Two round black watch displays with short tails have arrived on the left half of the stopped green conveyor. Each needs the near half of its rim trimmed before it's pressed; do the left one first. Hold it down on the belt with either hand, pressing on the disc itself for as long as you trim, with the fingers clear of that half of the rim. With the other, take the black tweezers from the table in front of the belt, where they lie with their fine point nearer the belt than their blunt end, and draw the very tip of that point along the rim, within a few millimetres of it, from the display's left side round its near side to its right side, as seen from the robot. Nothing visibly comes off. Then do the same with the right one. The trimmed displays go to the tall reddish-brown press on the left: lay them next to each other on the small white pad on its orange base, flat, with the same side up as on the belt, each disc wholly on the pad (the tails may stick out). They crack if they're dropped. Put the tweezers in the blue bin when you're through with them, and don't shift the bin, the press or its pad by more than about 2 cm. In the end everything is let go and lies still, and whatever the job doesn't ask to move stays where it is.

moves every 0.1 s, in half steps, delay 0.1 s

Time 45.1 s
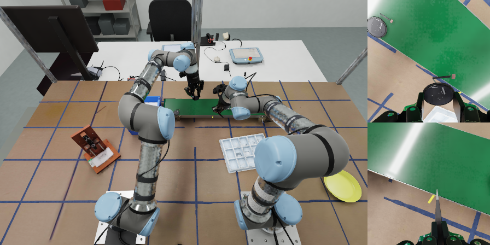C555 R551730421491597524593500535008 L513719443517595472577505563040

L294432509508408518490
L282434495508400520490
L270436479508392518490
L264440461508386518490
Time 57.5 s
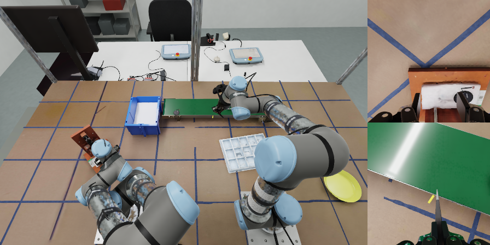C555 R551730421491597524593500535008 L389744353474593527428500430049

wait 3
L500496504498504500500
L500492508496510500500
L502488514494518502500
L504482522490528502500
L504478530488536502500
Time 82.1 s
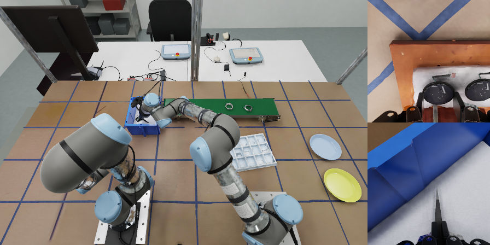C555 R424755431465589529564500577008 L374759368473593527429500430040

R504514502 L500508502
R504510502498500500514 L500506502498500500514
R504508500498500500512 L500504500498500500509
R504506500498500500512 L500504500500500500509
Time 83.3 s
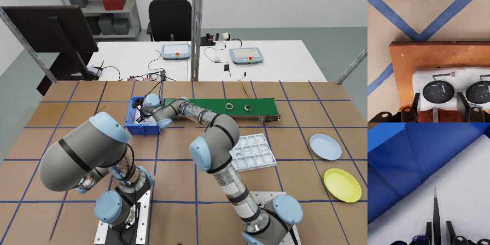C555 R426758431466590529564500577020 L374760368474593526429500430049

R496442502 L506472494
R496440500 L508472492
R496440500 L510472490
R496438500 L510472490
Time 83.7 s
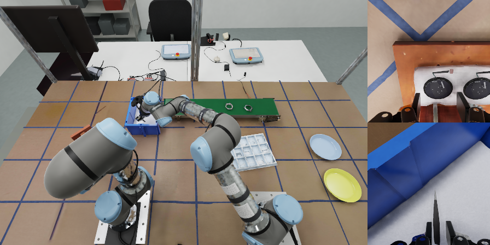C555 R426753431466590529564500577020 L375757367474593526429500430049

R496438502 L512474488
R496438500502500502540 L512476486500500502539
R496438500502500502540 L514478486500500502539
R496438500500500502540 L516478484500500502539
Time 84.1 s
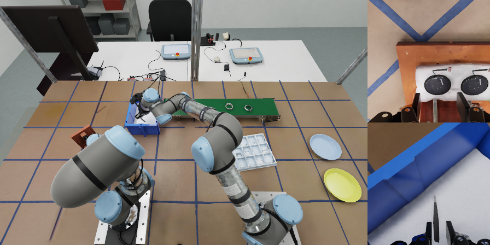C555 R426747431466590529564500577020 L376754366474593527429500430049

R496440500500500502540 L516480484500500500539
R496450500500500502540 L514484488500502500530
R498452500502500502540 L512486488500500500515
R498454500502500502528 L512488488
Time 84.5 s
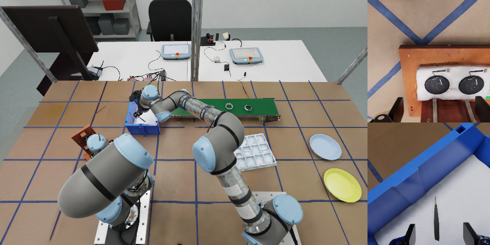C555 R426742431466590528564500577060 L377751364474593527429500430088

R500454500502500502528 L512488488
R500456500502500502516 L512488488
R500458500 L512490488
R500460500 L510490488
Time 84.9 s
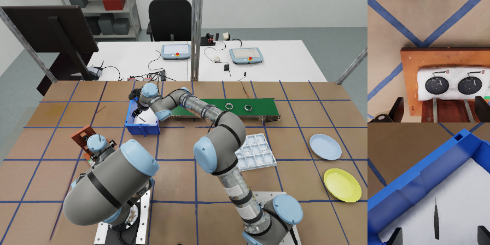C555 R426738430466590528564500577088 L379750363474593527429500430088

R500464500 L508492490
R500466500 L508494490
R500468498 L508494492
R502468498 L508494492
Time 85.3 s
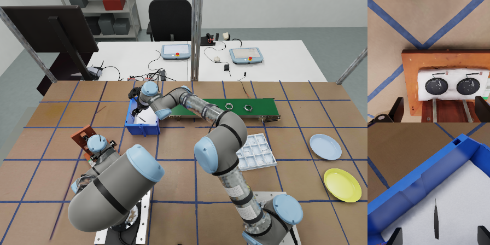C555 R426735430466590528564500577088 L380749362474593527429500429088

R502470498 L506494492
R502472498 L506496494
R502476498 L506496494
R502478498 L506496494
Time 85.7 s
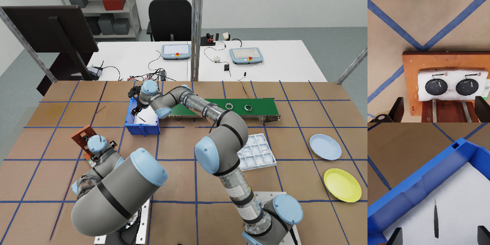C555 R426733430466589529564500577088 L380748361474593527429500429088

R502480498 L506496494
R502480498 L506498494
R502482498 L504498496
R500482498 L504498496
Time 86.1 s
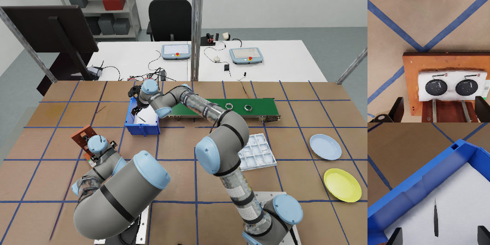C555 R427731430466589529564500577088 L381748361474593527429500429088

R500482498 L504498496
R500482498 L504498496
R500482498 L504498496
R500482498 L504498496
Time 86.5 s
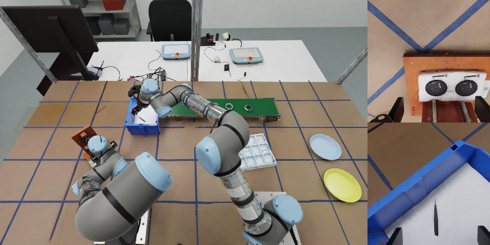C555 R427730430466589529564500577088 L381747360474593527429500429088

R502482498 L504498496
R502482498 L504498496
R502482498 L504498496
R500484500 L502498498
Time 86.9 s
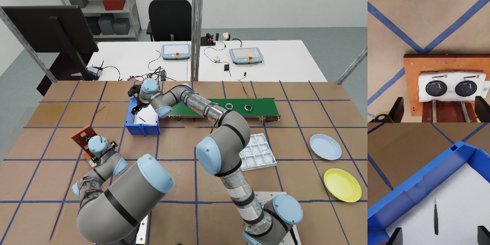C555 R427729429466589529564500577088 L382747360474593527429500429088

R500486500
R498488500
R498488500
R498488500
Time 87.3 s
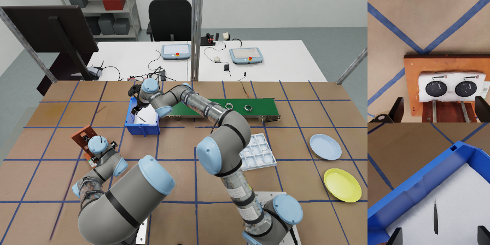C555 R428729429466589529564500577088 L382747359474593527429500429088

R498488500
R498490500
R498494500
hold
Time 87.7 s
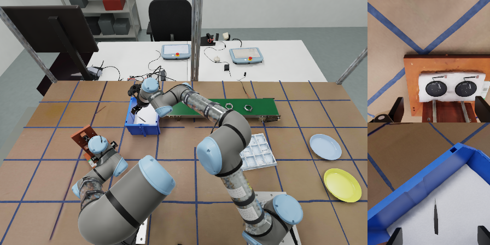C555 R428728429465589529564500577088 L382747359474593527429500429088

hold
hold
hold
hold
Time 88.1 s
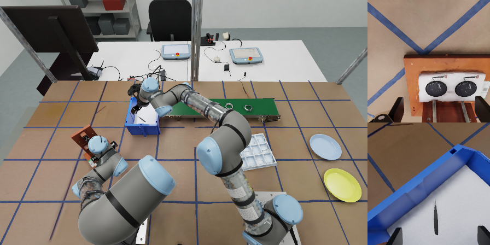C555 R427727429465589529564500577088 L382747359474593527429500430088

hold
hold
hold
hold
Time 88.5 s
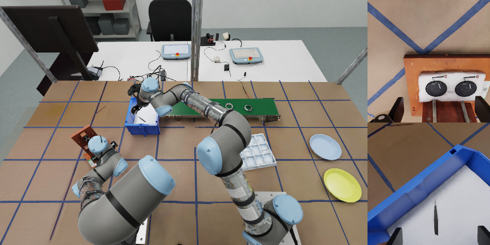C555 R427727429465589529564500577088 L382747359473593527429500430088

hold
hold
hold
hold
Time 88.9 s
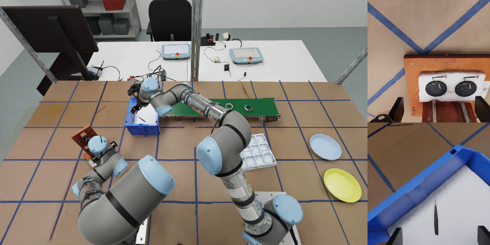C555 R427727429465589529564500577088 L382747359473593527429500429088

hold
hold
hold
hold
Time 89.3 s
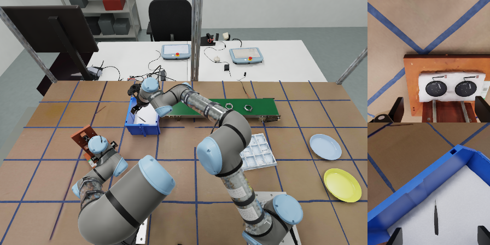C555 R427727429465589529564500577088 L382747359473593527429500429088

done
